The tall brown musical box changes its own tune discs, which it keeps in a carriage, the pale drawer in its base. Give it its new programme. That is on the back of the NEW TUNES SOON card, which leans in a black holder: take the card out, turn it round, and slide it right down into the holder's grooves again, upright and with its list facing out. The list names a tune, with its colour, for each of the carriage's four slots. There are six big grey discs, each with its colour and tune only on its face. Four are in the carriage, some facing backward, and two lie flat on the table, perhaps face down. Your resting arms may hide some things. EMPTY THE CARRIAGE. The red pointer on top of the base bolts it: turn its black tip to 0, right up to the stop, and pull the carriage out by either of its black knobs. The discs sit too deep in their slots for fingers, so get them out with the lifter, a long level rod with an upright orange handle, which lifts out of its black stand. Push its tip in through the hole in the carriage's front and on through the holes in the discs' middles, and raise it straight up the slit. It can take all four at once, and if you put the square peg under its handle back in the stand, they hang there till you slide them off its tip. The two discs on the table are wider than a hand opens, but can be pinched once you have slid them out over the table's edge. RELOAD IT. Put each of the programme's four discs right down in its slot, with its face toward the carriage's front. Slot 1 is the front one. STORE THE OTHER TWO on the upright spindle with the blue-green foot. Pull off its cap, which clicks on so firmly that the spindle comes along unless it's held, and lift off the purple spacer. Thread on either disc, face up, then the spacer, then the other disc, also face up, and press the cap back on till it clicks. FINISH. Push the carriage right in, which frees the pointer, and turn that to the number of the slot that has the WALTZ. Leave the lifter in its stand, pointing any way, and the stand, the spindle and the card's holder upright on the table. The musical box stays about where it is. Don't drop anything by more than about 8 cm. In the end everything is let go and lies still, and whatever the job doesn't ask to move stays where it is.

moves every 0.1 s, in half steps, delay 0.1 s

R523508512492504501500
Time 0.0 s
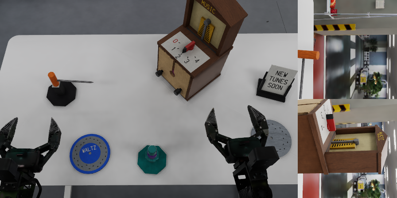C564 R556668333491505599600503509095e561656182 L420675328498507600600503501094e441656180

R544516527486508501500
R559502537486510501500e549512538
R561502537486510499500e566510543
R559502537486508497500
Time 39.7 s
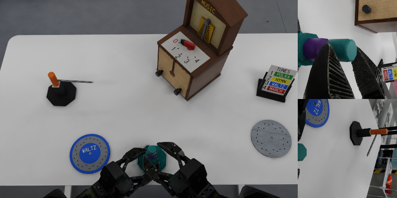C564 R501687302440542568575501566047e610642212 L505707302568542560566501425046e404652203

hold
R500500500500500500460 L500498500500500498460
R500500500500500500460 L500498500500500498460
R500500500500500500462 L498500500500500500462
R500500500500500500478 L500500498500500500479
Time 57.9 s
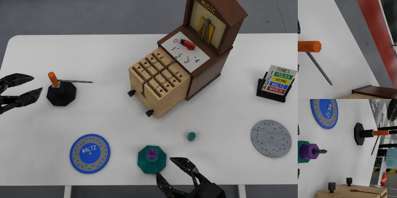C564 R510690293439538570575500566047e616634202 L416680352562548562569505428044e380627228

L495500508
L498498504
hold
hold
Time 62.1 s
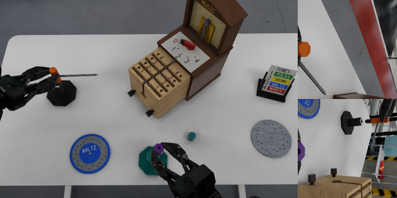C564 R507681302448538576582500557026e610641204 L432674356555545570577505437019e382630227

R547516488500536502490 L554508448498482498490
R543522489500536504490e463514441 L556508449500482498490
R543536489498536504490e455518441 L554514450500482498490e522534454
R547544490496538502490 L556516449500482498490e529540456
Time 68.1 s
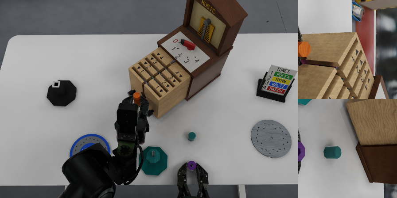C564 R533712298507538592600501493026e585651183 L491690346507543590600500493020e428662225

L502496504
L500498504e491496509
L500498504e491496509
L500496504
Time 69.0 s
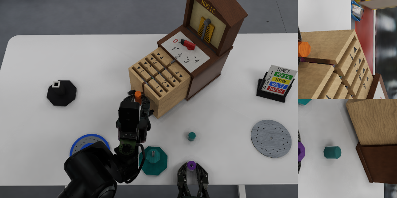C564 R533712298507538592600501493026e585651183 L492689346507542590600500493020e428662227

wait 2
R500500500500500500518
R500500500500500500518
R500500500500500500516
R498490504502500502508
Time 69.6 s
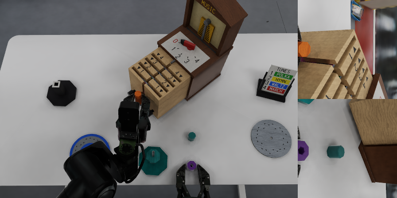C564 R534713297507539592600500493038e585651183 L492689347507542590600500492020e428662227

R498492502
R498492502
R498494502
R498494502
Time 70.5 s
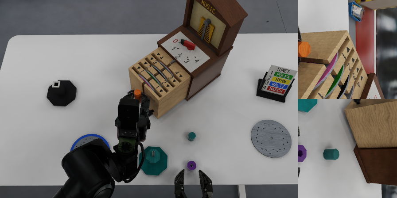C564 R532705292504539592600500495043e590647180 L492684346507543590600501492020e428662228

R462442529502470502500 L502428504e497492532
R465442541502466500500 L500424504
R469440545504466500500 L500424502
R467438545504468500500e542490543 L498414502504500496490
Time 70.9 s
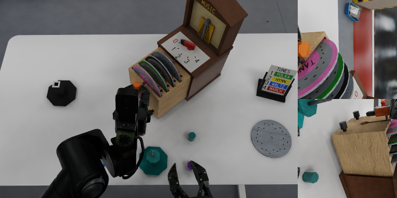C564 R524694296484539591599501517043e599644186 L492671346507544590600501492020e428660233

R467440545504468500500e536492545 L496410502506500494490
R467436545504468502500 L492406503507500493490
R470438547504468500500 L492408501507498493490e501488536
R470438547506466500500 L471424510506496496490e485484539
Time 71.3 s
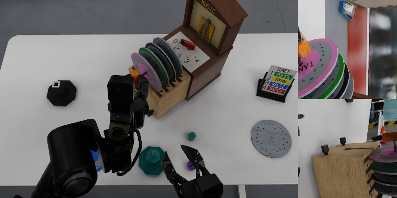C564 R516685303462539584592502540043e606642195 L491655345508541591600497492020e430660237

R470436547506468500500 L452440522504496498490
R469440545504468498500 L433464513502492500490
R465436545504468500500 L428478500502492500490
R470438547506468500500 L430502479502494500490e447498462
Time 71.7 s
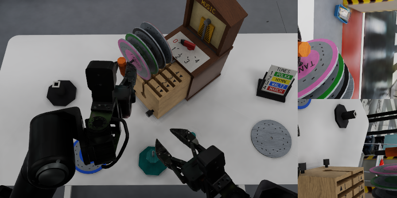C564 R509675310443539572579502561043e611641208 L482645347506539592600496495020e426657241

R472442546506468500500 L433514469502494500490e443500444
R484458545504470498500 L441526461500494500490
R487464543502470498500 L443526458500494498490
R491472537502470498500 L448532456500494498490
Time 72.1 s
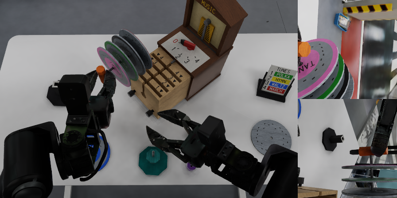C564 R501664316426537556561501579043e612639222 L469648341503538592600496499020e416657231

R491476533502470500500 L452534456500494500490
R494482529502472498500 L464536457500494500490
R496484528502474498500 L471532460500494500490
R496486524502486500500 L479530464500494498490
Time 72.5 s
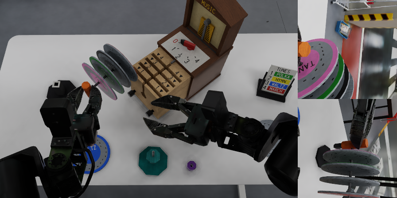C564 R498659320415537538541501591043e612637233 L461654333499537593600495503020e408655216

R496490522 L482526469500494498490
R493492515 L488524473500494498490
R495494514 L490522477
R495494514 L494518480500496500490
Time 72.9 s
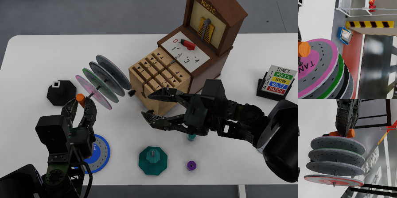C564 R497656323413536535537500593043e610637238 L457658327495537593600494508020e406653207

R495494514 L493514483
R495492516 L495512484
R497492516 L493510487
R499498512 L493510489
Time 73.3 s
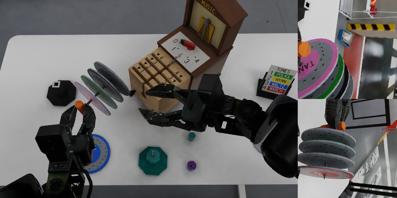C564 R495654324413536535537500593043e609637240 L456661324493537593599494509020e405652202

R503502508 L493508489
R504506506 L495506492
R505506508 L495504492
R505506508 L493506493
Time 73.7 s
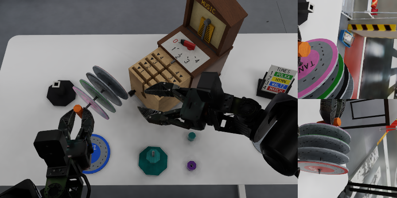C564 R495653325413536535537500593043e608637241 L455663322493537593599494509020e403650199

R505506508 L495506492e486490497
R502502504 L496502496e490494503
hold
hold
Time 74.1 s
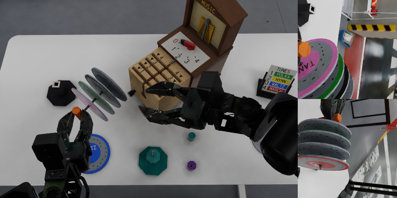C564 R495654325414536535538500593043e608637241 L454663321493537593599494509020e402649198

hold
R496504500500508494469
R492506501499518490469
R479494490501518492475
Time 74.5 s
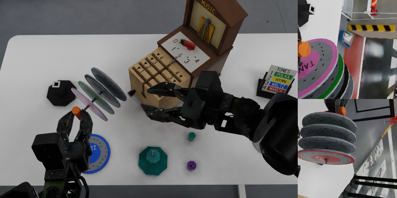C564 R496656327418540540543500590030e607638242 L454663321493537593599494510020e402649198

R479492488501516492490
R481494487501518492500
R479490490501518492500
R477490488501518492500
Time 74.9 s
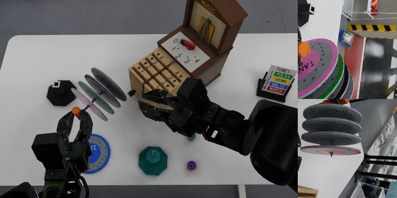C564 R495658327428547552557496582013e602642243 L454663321493537593599494510020e402649198

R479488492501518492500
R481484491502508498500
R485482493
R496486496
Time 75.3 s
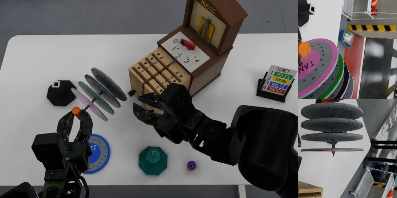C564 R492658326436551558565494576013e594647245 L454663321493537593599494510020e402649198

R496488496
R496488496
R496490496
R498492498
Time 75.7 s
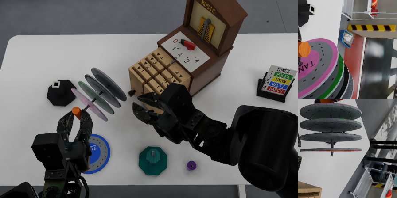C564 R492658326436550558564494576013e594647245 L454663321493537593599494510020e402649198

R498496498
hold
hold
hold
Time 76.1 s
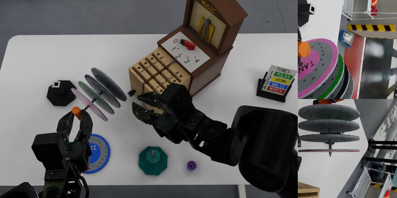C564 R492657326436550558564493576013e593647245 L454663321493537593599494509020e402649198

hold
R491506507
R481514516
R479520520498498502500
R486524521
R491522519
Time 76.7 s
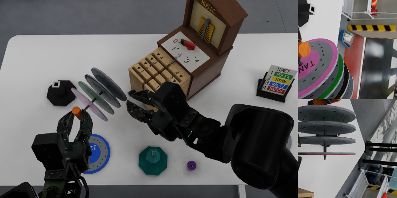C564 R488658328434548558563494577013e592647246 L454663321493537593599494509020e402649198

R489520517
R491518515
R493518513
R493516513
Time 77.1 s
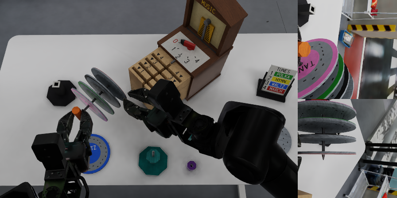C564 R485660330434548558563494577013e590648248 L454663321493537593599494509020e402649198

R493516513
R495516514
R495518514
R495516514
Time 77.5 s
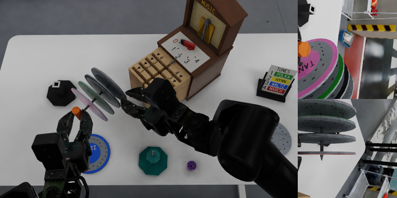C564 R484661332434548558563494577013e589648249 L454663321493537593599494509020e402649198

R493516513
R499514510
R502512506
R504510506
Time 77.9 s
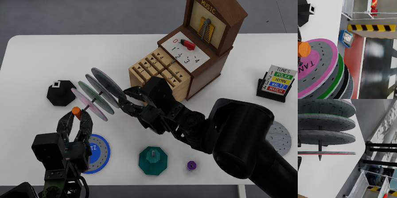C564 R482662333434548558563494577013e588648250 L454663321493537593599494509020e402649198

R504510506
R504510506
R502506504
R502504502
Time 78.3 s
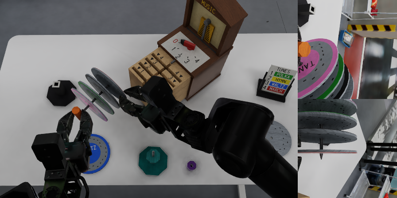C564 R482663333434549558563494577013e588648250 L454663321493537593599494509020e402649198

hold
hold
hold
R500502500500500500487
R500502500500500500487
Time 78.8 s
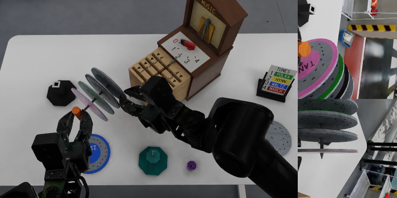C564 R482663333434549558563494577011e588648250 L454663321493537593599494509020e402649198

R500500500500500500492
hold
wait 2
R515498517
R529496536
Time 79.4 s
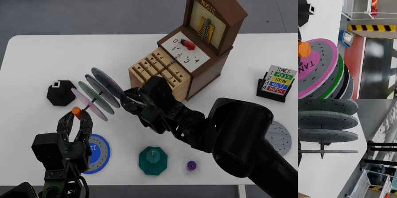C564 R483663333434549557563494577003e588647250 L454663321493537593599494510020e402649198

R538490543504498496497
R533482537506494494497
R526470528513486487497
R522466522519478482497
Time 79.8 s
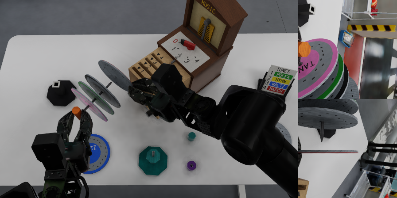C564 R488661340434550556560490580003e593642254 L454663321493537593599494509019e402649198

R522458520521474480497
R526458522520474478497
R528460522522474478497
R528466522522474478497
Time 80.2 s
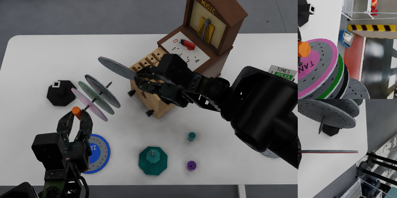C564 R492654343430552550541472587003e600631260 L454663321493537593599494509019e402649198

R526474520520476478497
R524476520520476478497
R522478518520474478497
R526480520518474478497
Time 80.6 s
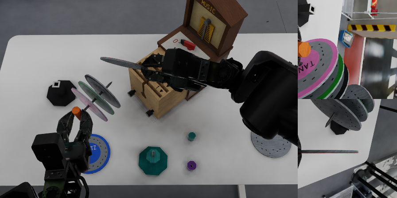C564 R496648347429555544519455587003e605621263 L454663321493537593599494509020e402649198

R526482520519476480497
R524482520521476480497
R521486516521474480497
R521488516519474480497
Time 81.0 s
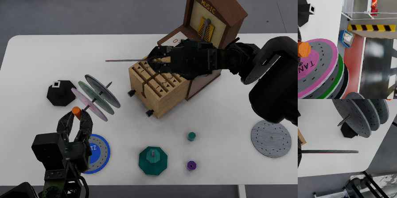C564 R500645350430560539495441581003e608614265 L454663321493537593599494509020e402649198

R521490516518476478497
R517490517520476478497
R515488515521474480497
R513492513519474480497
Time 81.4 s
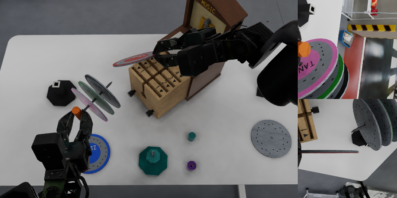C564 R504643352432565534471433569003e608610267 L454663321493537593599494509020e402649198

R513492513519476480497
R511492511519476480497
R511494511519474480497
R509494511519474480497
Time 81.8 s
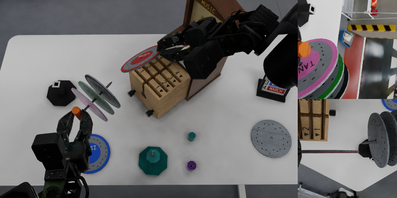C564 R507642354436570531450431552003e606606270 L454663321493537593599494509020e402649198

R509494511519474480497
R507494509519474480497
R507496509521474480497
R507498507521474480497
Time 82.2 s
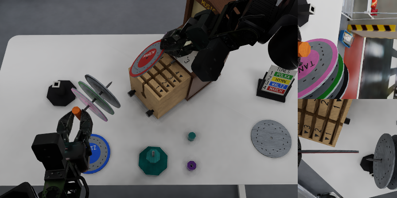C564 R509642356440575529432434531003e603603274 L454663321493537593599494509020e402649198

R507498507519474480497
R505496508519474480497
R503496508519474480497
R501496508519474480497
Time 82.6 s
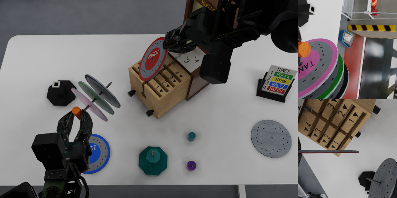C564 R511642357446579529419442508003e599599277 L454663321493537593599494509020e402649198

R501496508521474480497
R500496506521474482497
R502498504519474482497
R504498506519474480497
